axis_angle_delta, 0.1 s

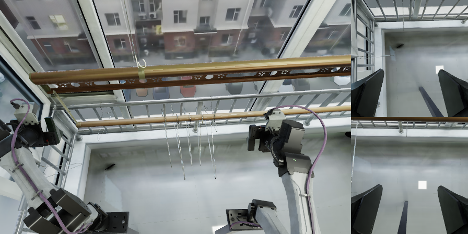R 267 -331 222, 80 4 -60, 6 -100 0, 87. L 288 492 262, 81 -1 -59, 1 -100 4, 87. Camera -105 12 961, 55 -1 -84, -2 -100 0

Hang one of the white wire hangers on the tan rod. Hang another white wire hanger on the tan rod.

right position: 1.2 0.3 -2.1; rotation: -0.12 -0.95 -0.31 4.6
left position: 1.7 1.1 -2.5; rotation: 0.47 -0.77 -0.43 0.7
